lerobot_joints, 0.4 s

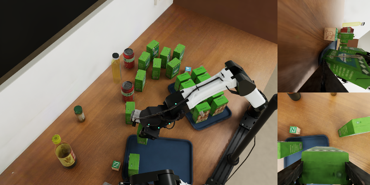R joints 54 126 106 -42 17 27, 355 161 116, 48 18 -86, 38 -92 2, 55. L joints 44 128 64 -50 60 28, 300 339 19, 46 -76 -46, 23 -40 89, 0. Camera 78 580 1101, 33 -47 -82, -82 -58 0
{"right_j1.pos": 53.7, "right_j2.pos": 126.2, "right_j3.pos": 106.5, "right_j4.pos": -42.1, "right_j5.pos": 16.7, "right_j6.pos": 27.3, "right_grip.pos": 55, "left_j1.pos": 43.7, "left_j2.pos": 127.6, "left_j3.pos": 63.6, "left_j4.pos": -49.6, "left_j5.pos": 59.6, "left_j6.pos": 27.9, "left_grip.pos": 0}

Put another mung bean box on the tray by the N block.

{"right_j1.pos": 55.4, "right_j2.pos": 133.2, "right_j3.pos": 115.4, "right_j4.pos": -40.7, "right_j5.pos": 15.2, "right_j6.pos": 22.8, "right_grip.pos": 33, "left_j1.pos": 43.8, "left_j2.pos": 128.2, "left_j3.pos": 62.7, "left_j4.pos": -48.0, "left_j5.pos": 54.1, "left_j6.pos": 27.5, "left_grip.pos": 0}
